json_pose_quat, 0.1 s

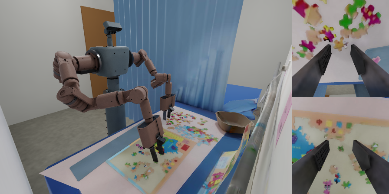R 625 -326 50, 30 0 -95, -1 -100 0, 50. L 458 115 13, 0 0 -100, -22 -98 0, 42. Camera 882 -820 557, -52 78 -34, 83 56 0
{"right": {"position": [0.625, -0.326, 0.050], "rotation": [0.001, 0.988, -0.003, 0.153], "gripper": 0.050}, "left": {"position": [0.458, 0.115, 0.013], "rotation": [0.001, 0.994, -0.110, -0.001], "gripper": 0.042}}

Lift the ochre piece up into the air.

{"right": {"rotation": [0.001, 0.988, -0.003, 0.152]}, "left": {"position": [0.458, 0.115, 0.011], "rotation": [-0.001, 0.994, -0.112, -0.001], "gripper": 0.040}}
